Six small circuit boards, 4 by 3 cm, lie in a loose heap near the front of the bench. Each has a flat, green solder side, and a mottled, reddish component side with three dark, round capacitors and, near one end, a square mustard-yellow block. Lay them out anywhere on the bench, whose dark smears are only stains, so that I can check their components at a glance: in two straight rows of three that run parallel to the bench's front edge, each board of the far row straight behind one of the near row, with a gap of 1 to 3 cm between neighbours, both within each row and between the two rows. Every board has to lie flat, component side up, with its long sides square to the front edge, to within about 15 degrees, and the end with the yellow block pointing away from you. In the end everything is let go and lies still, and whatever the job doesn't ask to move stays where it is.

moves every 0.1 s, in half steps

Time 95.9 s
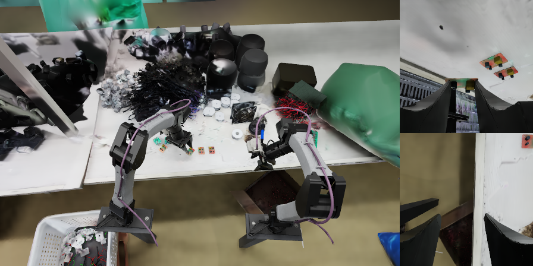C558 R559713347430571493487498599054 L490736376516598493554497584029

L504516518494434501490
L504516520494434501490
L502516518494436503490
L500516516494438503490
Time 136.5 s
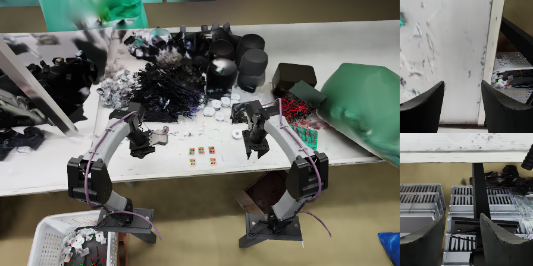C558 R561715357499600501600501509043 L442718361527596501513497401046

L492470503511504485500
L496470504511504485500
L503472506511504487500
L507472507513504489500
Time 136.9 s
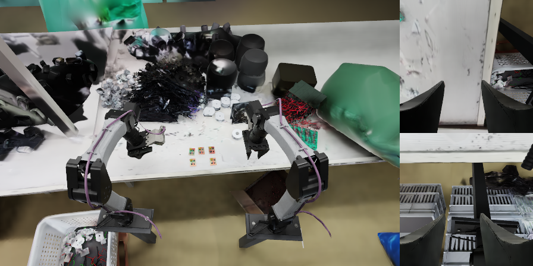C558 R561715357499600501600501509043 L440718360529596500512496401046

L509472507513504489500
L509472507511504489500
L507472507511502491500
L507476507509502493500
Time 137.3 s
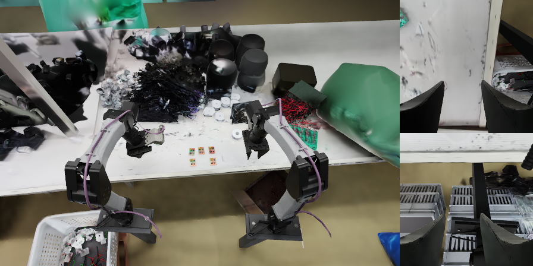C558 R561715357499600501600501509043 L441715361532595503511499401046

L505484506508502495500
L502494502
hold
hold
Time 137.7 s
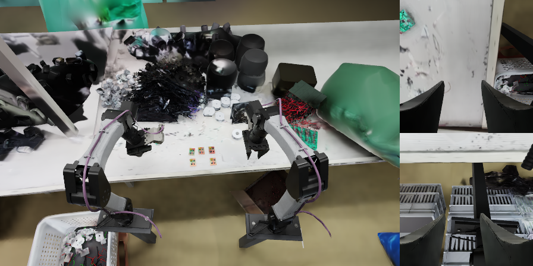C558 R561715357499600501600501509043 L442714361534594505510501401046

hold
L500504504503506506500
L503508508505514512500
L508518517508526519500
L511528527511534527500
L511538535511540533500
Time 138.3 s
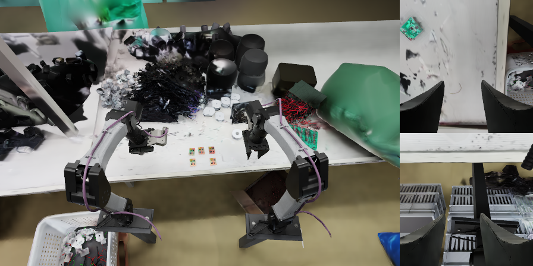C558 R561715357499600501600501509043 L444715364529595507498508400046

L508548537508540537500
L506552540508540539500
L506552540510540541500
L506550538510542541500
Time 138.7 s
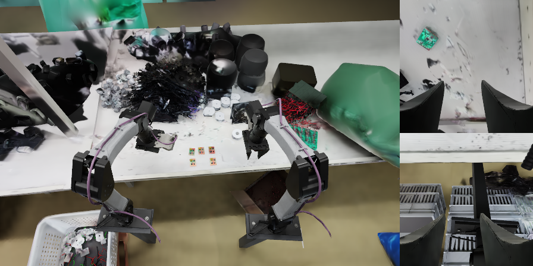C558 R561715357499600501600501509043 L448720371517598510475514404046

L503554534508542541500
L501556534508540543500
L501558532508540543500
L501560528506542544500
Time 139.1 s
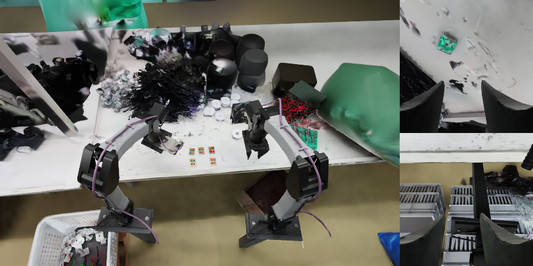C558 R561715357499600501600501509043 L451724379505598517454517413046

L499562526506542546500
L501562526506542546500
L500562524506542546500
L496556518506542546500
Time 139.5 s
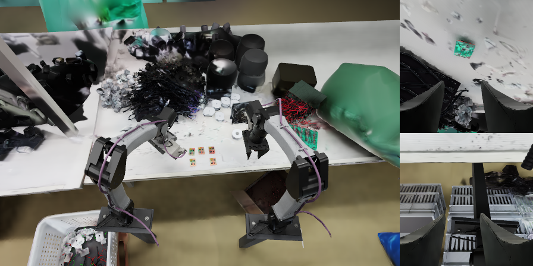C558 R561715357499600501600501509043 L454729385496597524436516425046

L493552513506540546500
L486552505502530538500
L482554500497518530500
L479554494494510525500
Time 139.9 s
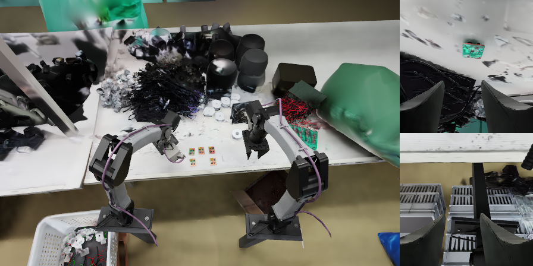C558 R561715357499600501600501509043 L455734390488595531423511437046

L479550492496506520500
L479548490496504517500
L479548488494502517500
L479550488493500515500
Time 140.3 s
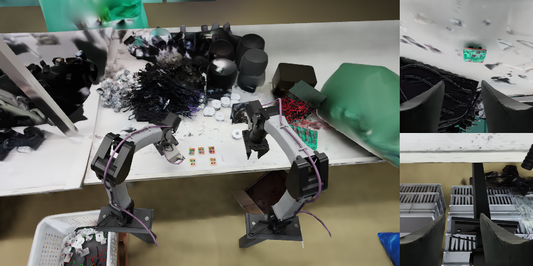C558 R561715357499600501600501509043 L455737391487594532421510439046

L479548486493500515500
L478542484493500515500
L478536484493500515500
L480534484493498513500
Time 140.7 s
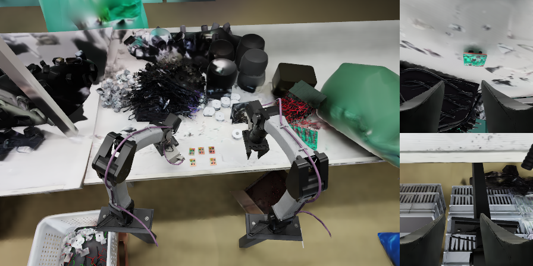C558 R561715357499600501600501509043 L455738391487594532421509440046

L480534484493498513500
L480534484493498513500
L483526486495498511500
L489514493499500508500
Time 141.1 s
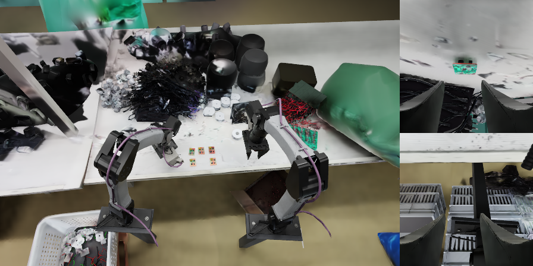C558 R561715357499600501600501509043 L453742389483594529421504439046

L496502498
hold
hold
hold
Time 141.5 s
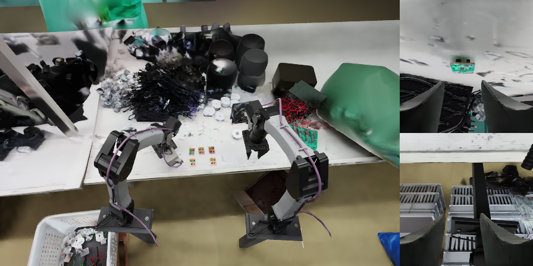C558 R561715357499600501600501509043 L452742389481594529421503439046

hold
L502502500501490494500
L502502500505482489500
L502500500510468483500
L502500498512458477500
L502500496514450475500
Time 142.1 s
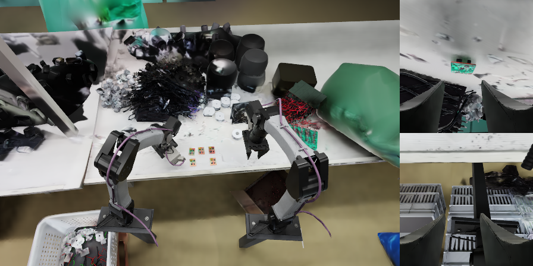C558 R561715357499600501600501509043 L452742389482593532430511429046

L504498496515448472500
L504496496515446470500
L505496493515446470500
L506494495517446468500
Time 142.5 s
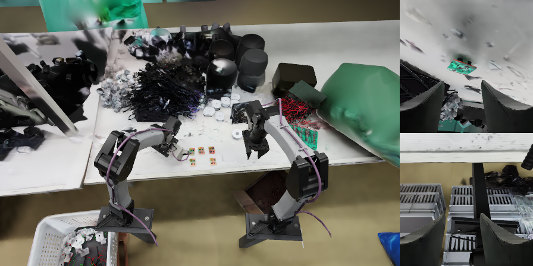C558 R561715357499600501600501509043 L452742390484592535451524416046

L508494495517446468500
L508492495517446468500
L508488497519446468500
L508486497519446468500
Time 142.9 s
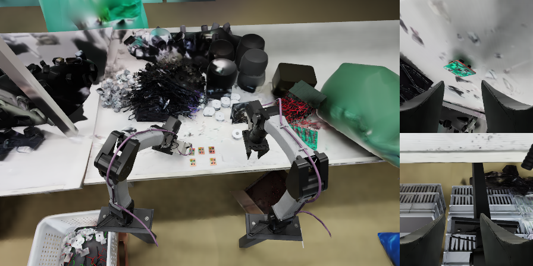C558 R561715357499600501600501509043 L452743389486591539474534410046

L508486495519446468500
L508482497519446468500
L508480499521444468500
L508478501523444468500
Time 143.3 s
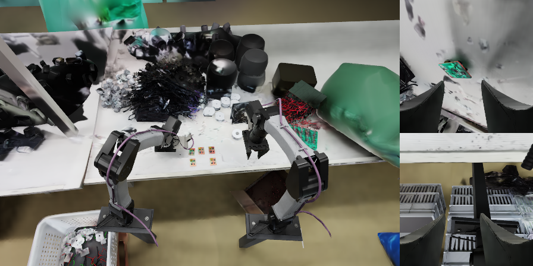C558 R561715357499600501600501509043 L452744389487590542505543410046

L506476501523444470500
L506476501523444470500
L506472503523444470500
L506472503525444469500
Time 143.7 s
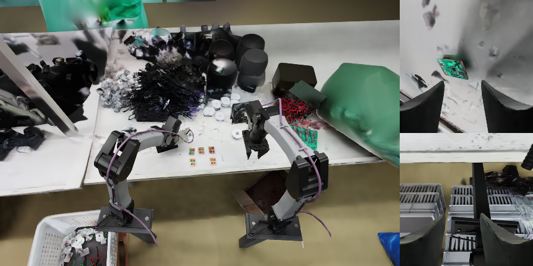C558 R561715357499600501600501509043 L452744388486588545530547417046

L506472503525444469500
L506470503527444469500
L506470503527446469500
L507470505527446469500
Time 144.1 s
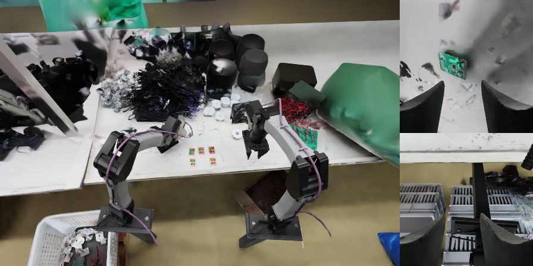C558 R561715357499600501600501509043 L452744388483585549558549435046

L507470505525444467500
L507470505525444467500
L507468507527444469500
L505466508527444469500
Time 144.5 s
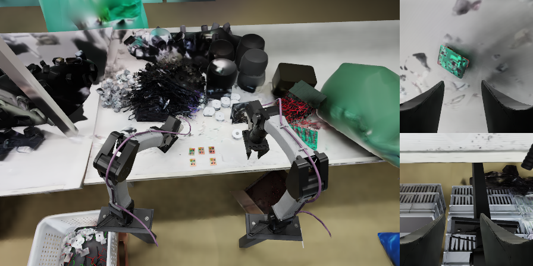C558 R561715357499600501600501509043 L453744387480584551577546456046

L505466510529444469500
L505466510529444469500
L505466510529442469500
L503468508527442469500
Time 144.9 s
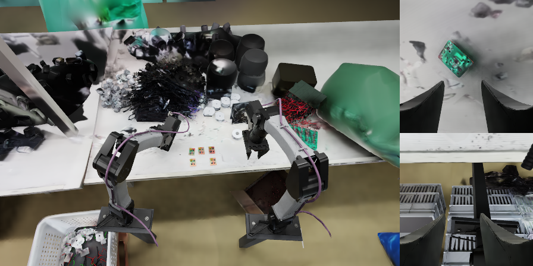C558 R561715357499600501600501509043 L453744388476581553590539482046

L503468508527442469500
L503466510527442469500
L503464510529444469500
L505464514529444469500
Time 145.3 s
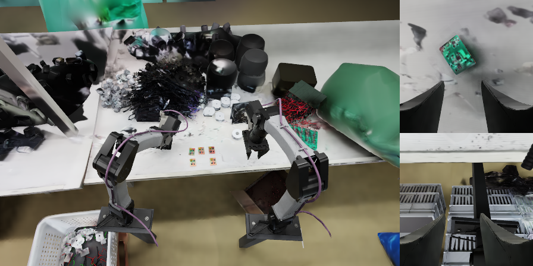C558 R561715357499600501600501509043 L453744387471580552595530505046

L503462512529444471500
L503464512529442471500
L504462516531442471500
L506460518531442469500
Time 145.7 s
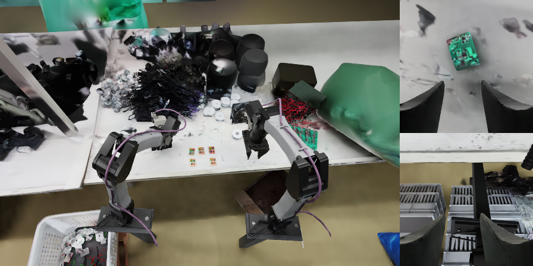C558 R561715357499600501600501509043 L453744386466579550592517535046

L506460520531442469500
L506462524530452473500
L505464532528460477500
L501468534525472484500
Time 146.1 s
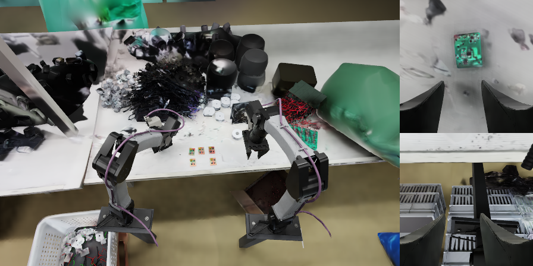C558 R561715357499600501600501509043 L453745385463579549584507553046

L497474534519482490500
L495478535516488494500
L495480529512492497500
L496482524510494497500
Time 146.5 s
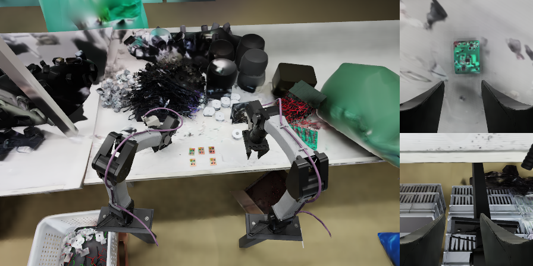C558 R561715357499600501600501509043 L452744387463578550581501558046

L498482522510494497500
L500482520508496497500
L500484518508496499500
L500484518508496499500
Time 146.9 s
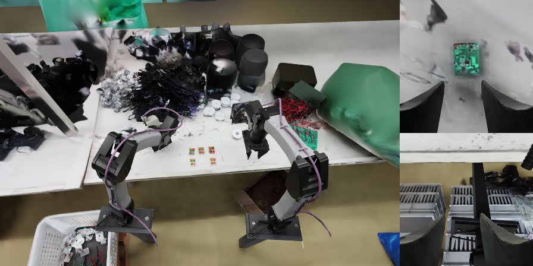C558 R561715357499600501600501509043 L452744388463578551581501559046

L502484516508496499500
L502484516506496497500
L501488512
L501492506
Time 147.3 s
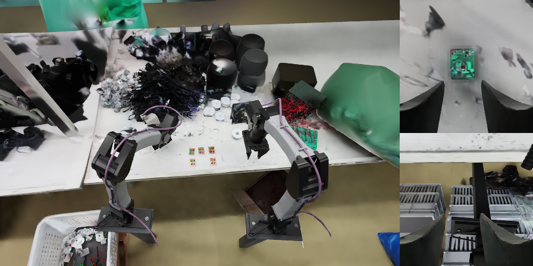C558 R561715357499600501600501509043 L452742390463577552580498560046

hold
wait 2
L494506505500500502500
L489514511498500504500
L487520513
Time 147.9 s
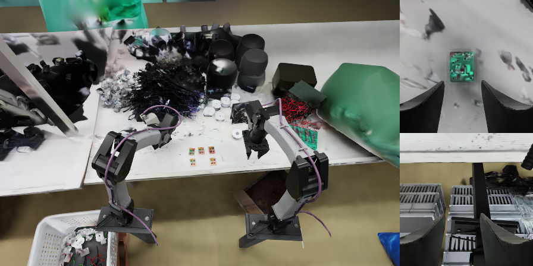C558 R561715357499600501600501509043 L451743391462576552579498561046

L487522509496500504500
L491520507496502504500
L491518507
L493516507
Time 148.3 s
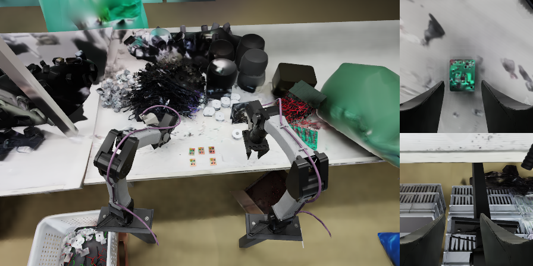C558 R561715357499600501600501509043 L450745393461576552578498562046

L492516505496504504500
L495518507496504504500
L495516507496504502500
L494514505496504502500
